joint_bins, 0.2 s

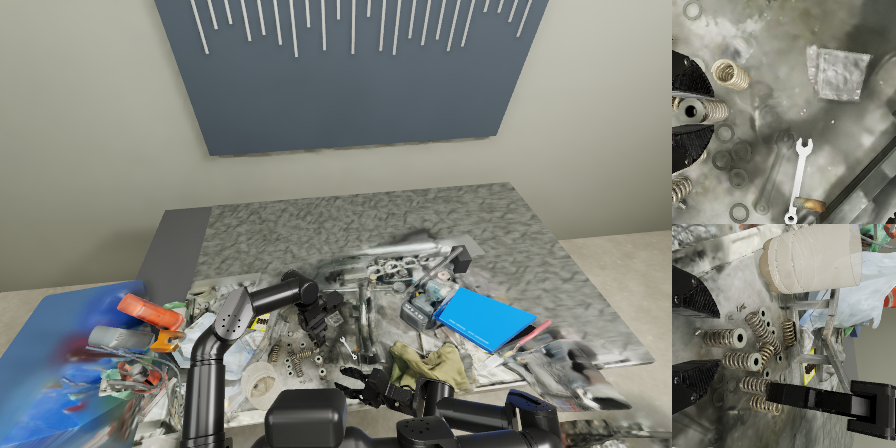R joints -44 -87 94 -140 -44 -7 -6, 285 -80 76, 46 79 -40, 87 -50 0, 37. L joints 70 175 62 -71 140 70 25, 429 2 72, -1 0 -100, -76 -65 0, 23. Camera -83 -59 1214, 70 -3 -71, -6 -100 -2

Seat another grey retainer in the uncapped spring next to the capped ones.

128 128 128 128 128 128 128 91 133 126 133 129 126 130 133 38
